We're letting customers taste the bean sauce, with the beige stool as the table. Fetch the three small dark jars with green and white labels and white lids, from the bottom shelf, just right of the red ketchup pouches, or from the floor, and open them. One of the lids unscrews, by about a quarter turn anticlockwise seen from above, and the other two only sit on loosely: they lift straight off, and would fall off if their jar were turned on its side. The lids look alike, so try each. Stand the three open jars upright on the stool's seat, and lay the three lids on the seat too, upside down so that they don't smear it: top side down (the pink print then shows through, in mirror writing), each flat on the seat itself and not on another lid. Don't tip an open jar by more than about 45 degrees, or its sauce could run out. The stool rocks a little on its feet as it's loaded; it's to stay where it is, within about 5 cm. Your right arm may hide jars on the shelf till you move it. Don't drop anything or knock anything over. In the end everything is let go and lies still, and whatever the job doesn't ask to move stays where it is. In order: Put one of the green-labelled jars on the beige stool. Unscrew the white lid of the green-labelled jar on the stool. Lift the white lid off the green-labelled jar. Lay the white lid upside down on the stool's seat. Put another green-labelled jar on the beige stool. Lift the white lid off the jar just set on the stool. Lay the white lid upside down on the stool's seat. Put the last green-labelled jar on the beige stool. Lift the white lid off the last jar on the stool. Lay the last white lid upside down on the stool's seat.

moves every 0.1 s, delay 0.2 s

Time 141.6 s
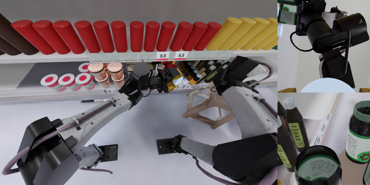C561 R635580319588533533534505406074 L550566307599493513491402516046

R458507494502477498500
R458514498500474497500
R457515500500472497500
R456516501500471497500
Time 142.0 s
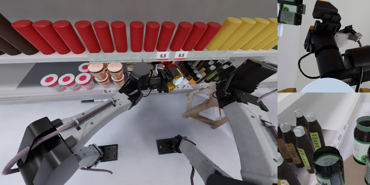C561 R624571313584523550548514413074 L550566307599493513491402516046

R456515501501470497500
R456515501501470496500
R457515500501470496500
R457516499501471496500
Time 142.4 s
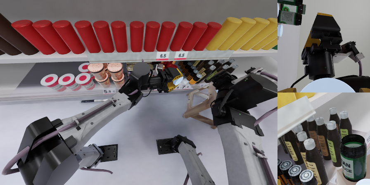C561 R612570310569515571569516430074 L550566307599493513491402516046

R457516499501471497500
R456515499502470497500
R456514498502470497500
R455516498502470497500
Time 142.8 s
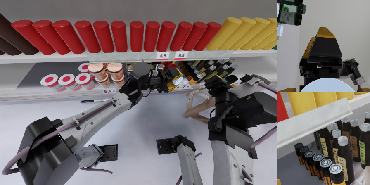C561 R599568306548505588586516452074 L550566307599493513491402516046

R454515497502469497500
R454514496502469497500
R454515495502469497500
R453515494502469497500
